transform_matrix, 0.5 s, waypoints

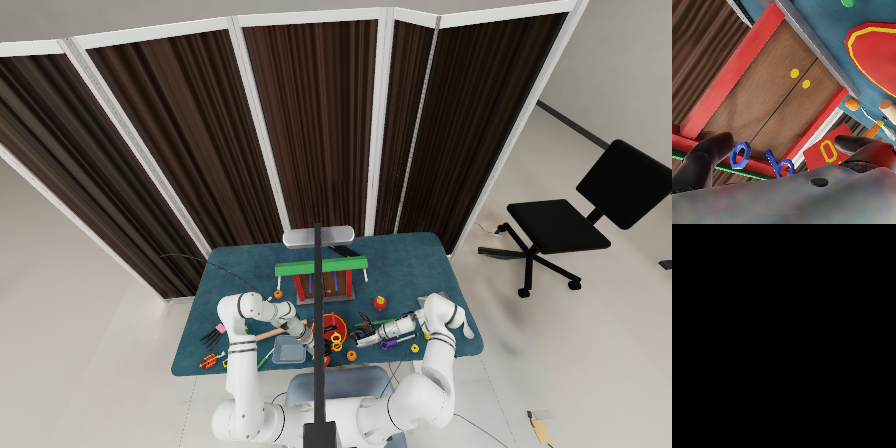R 356 -94 138, 88 45 -16, -45 64 -62, 80, tips -1 83 130, -8 151 138, -14 82 80, -29 82 69, -48 84 66. L 311 -7 151, 53 -83 -16, -30 -1 -95, 65, tips -2 85 124, 12 141 140, 14 82 76, 29 81 63, 47 85 58. Camera -106 -20 1255, 69 -2 -73, -7 -100 -4
right matrix: 0.177 -0.450 0.875 0.356 -0.617 0.642 0.455 -0.094 -0.767 -0.621 -0.164 0.138; gripper: 0.080; thumb: -0.001 0.083 0.130; index: -0.008 0.151 0.138; middle: -0.014 0.082 0.080; ring: -0.029 0.082 0.069; little: -0.048 0.084 0.066
left matrix: -0.790 -0.301 0.534 0.311 -0.558 -0.010 -0.830 -0.007 0.255 -0.954 -0.160 0.151; gripper: 0.065; thumb: -0.002 0.085 0.124; index: 0.012 0.141 0.140; middle: 0.014 0.082 0.076; ring: 0.029 0.081 0.063; little: 0.047 0.085 0.058

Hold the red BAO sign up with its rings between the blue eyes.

right matrix: 0.645 -0.414 0.642 0.353 -0.612 0.222 0.759 -0.057 -0.457 -0.883 -0.110 0.136; gripper: 0.086; index: -0.008 0.150 0.138
left matrix: -0.791 -0.300 0.533 0.311 -0.557 -0.009 -0.830 -0.007 0.254 -0.954 -0.160 0.151; gripper: 0.020
